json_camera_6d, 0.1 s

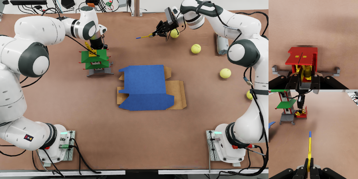R 141 -395 1137, -81 33 49, -15 -92 36, 7. L -245 -241 1140, 2 54 84, 100 -9 3, 20. Camera 1039, -1 -35 -94
{"right": {"position": [0.141, -0.395, 1.137], "rotation": [-0.567, -0.217, -0.794, -0.155, -0.920, 0.361], "gripper": 0.007}, "left": {"position": [-0.245, -0.241, 1.140], "rotation": [-0.094, -0.835, 0.542, 0.995, -0.090, 0.034], "gripper": 0.020}}

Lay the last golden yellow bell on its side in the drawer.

{"right": {"position": [0.141, -0.395, 1.137], "rotation": [-0.568, -0.216, -0.794, -0.155, -0.919, 0.362], "gripper": 0.000}, "left": {"position": [-0.243, -0.243, 1.154], "rotation": [-0.089, -0.846, 0.526, 0.996, -0.092, 0.021], "gripper": 0.000}}
